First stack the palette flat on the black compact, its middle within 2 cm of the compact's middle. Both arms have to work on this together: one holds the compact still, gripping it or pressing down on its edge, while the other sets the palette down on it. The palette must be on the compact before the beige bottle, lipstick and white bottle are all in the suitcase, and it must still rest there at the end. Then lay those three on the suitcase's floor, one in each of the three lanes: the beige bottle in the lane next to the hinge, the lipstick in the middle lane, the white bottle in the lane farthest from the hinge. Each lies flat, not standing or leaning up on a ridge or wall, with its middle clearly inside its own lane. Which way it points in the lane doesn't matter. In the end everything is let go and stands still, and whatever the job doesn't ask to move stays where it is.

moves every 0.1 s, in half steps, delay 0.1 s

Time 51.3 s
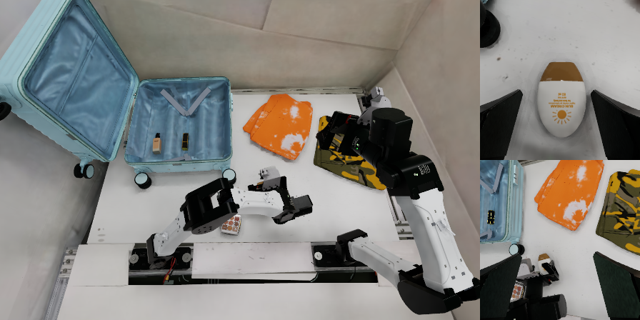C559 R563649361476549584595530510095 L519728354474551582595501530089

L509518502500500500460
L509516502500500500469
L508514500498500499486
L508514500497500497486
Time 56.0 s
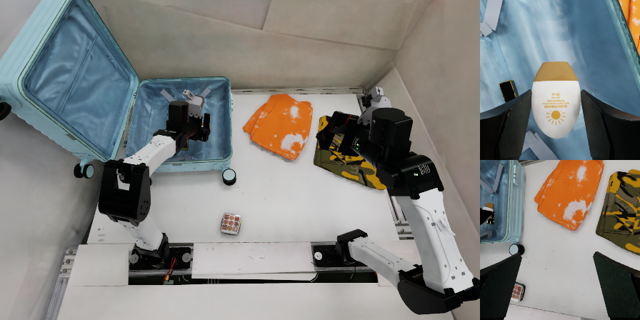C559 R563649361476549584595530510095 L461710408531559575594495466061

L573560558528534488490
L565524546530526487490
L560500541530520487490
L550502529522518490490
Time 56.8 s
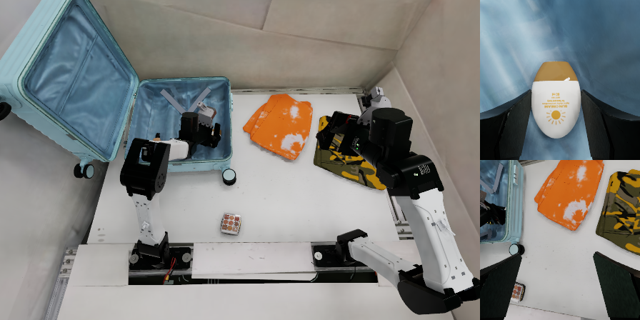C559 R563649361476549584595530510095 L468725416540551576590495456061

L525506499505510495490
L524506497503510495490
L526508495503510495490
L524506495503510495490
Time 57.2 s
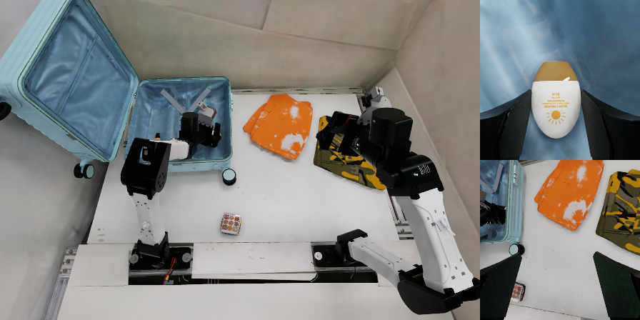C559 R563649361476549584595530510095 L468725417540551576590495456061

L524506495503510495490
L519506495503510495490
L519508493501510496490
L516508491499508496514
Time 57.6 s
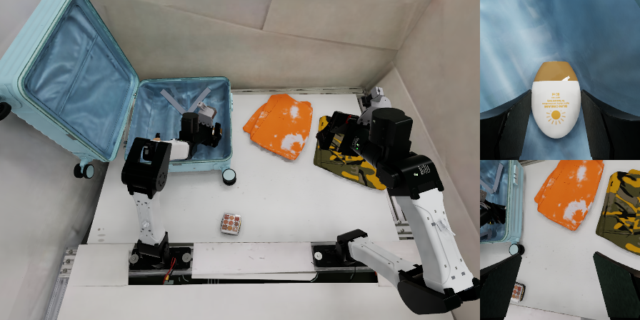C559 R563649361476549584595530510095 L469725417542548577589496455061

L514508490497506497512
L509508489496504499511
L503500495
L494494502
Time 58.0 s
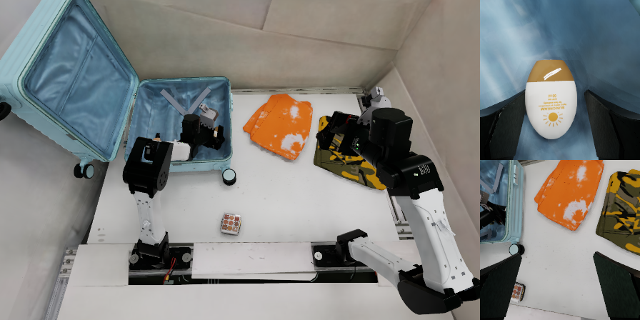C559 R563649361476549584595530510095 L471726416545548575587494451072

L494496502
L496496501
L494496502
L496496501
L496496501
L496496501
L496496501
L496496501
L496496501
L496496501
L498496501
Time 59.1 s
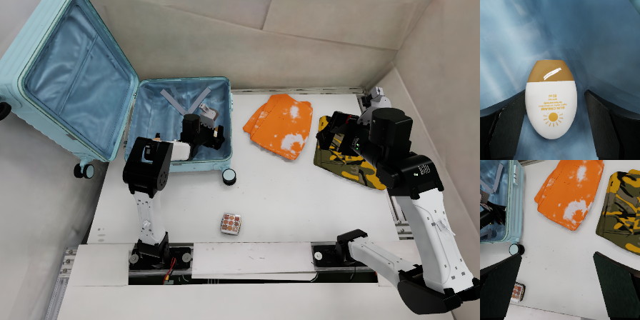C559 R563649361476549584595530510095 L471726416545549575587494451072

L498496501
L498496501
L499496502
L499496502
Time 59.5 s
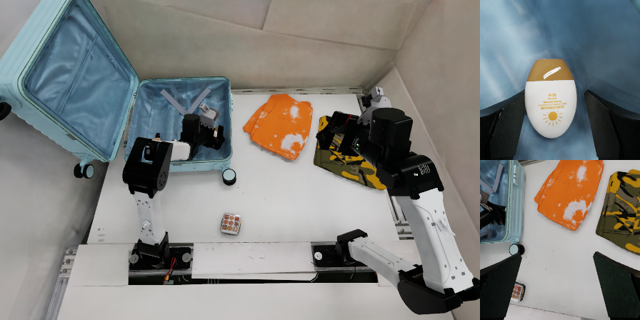C559 R563649361476549584595530510095 L471726416545549574587494451072

L499496502
L499486488496502499500
L499476473487506499500
L484436467486508496500
L472398468490510493500
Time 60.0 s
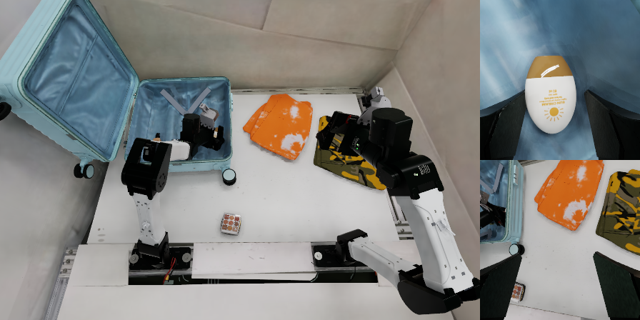C559 R563649361476549584595530510095 L471726412545555571587492452072

L442364479500506492523
L423342491509502493523
L448338492516502499516
L484350488518506505500
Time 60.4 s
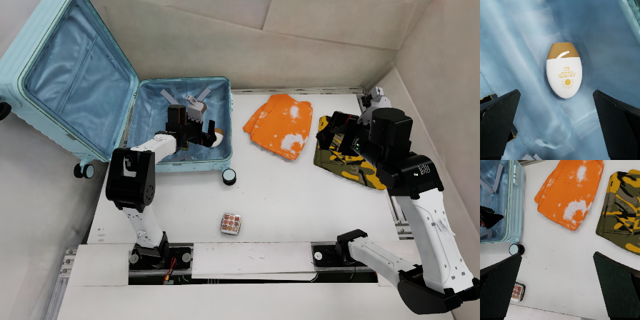C559 R563649361476549584595530510095 L458708408541558571590488457095

L516374489518510505500
L526392495518510505500
L520426505518508503500
L513450511515506502500
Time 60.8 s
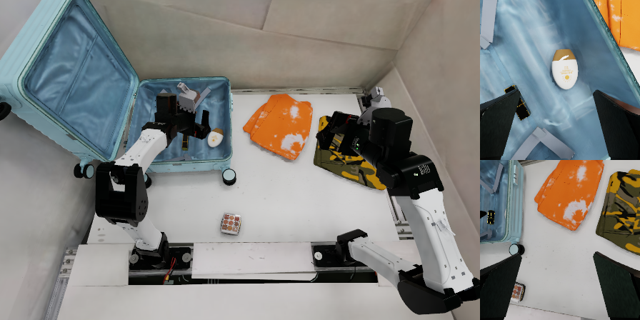C559 R563649361476549584595530510095 L458694405541557572589492456095

L511462516515506500500
L512462520516506499500
L513458523518508499500
L513456525520508498500
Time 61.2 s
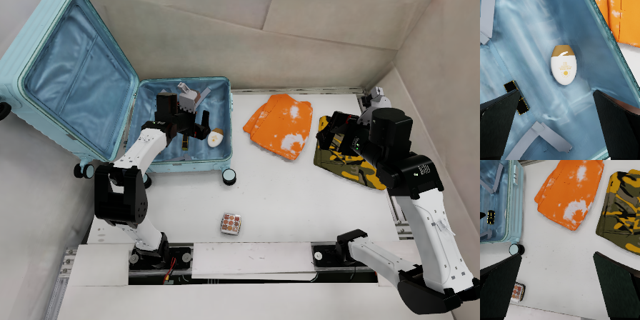C559 R563649361476549584595530510095 L458694404540559570590492456095

L513458525520508498500
L512466520518506497500
L513474515514506498500
L509480510510504497500
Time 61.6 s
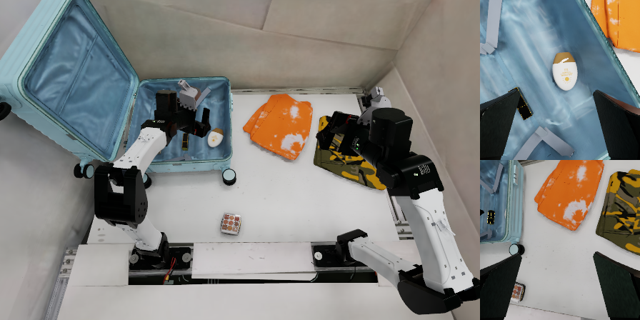C559 R563649361476549584595530510095 L459691406541554573589495454095

L505486505506502498500
L502492501
L500496500
hold
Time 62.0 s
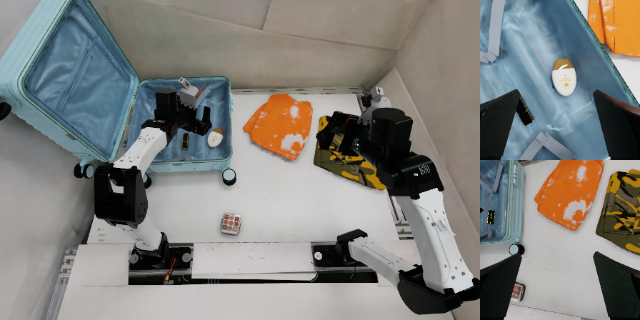C559 R563649361476549584595530510095 L460689407542552574588496453095

hold
hold
hold
hold
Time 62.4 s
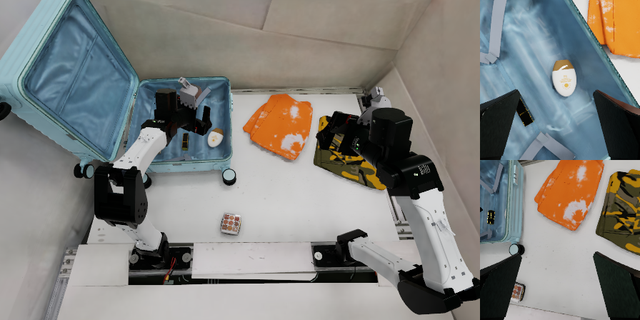C559 R563649361476549584595530510095 L460689407542552574588496453095

hold
hold
hold
hold
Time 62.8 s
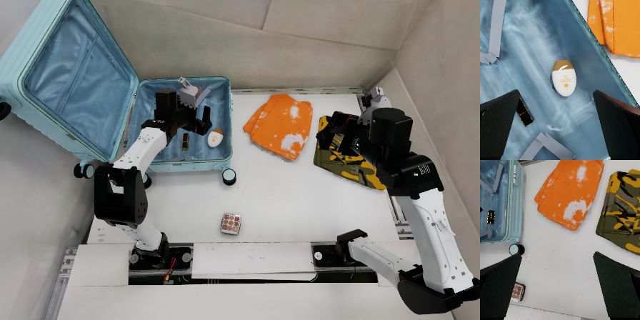C559 R563649361476549584595530510095 L460689407542552574588496453095

hold
hold
hold
hold
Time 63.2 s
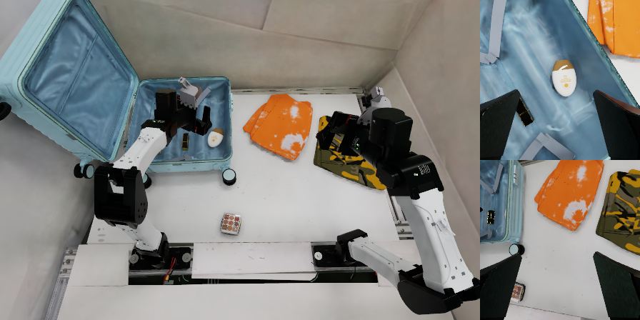C559 R563649361476549584595530510095 L460689407542552574588496453095

done
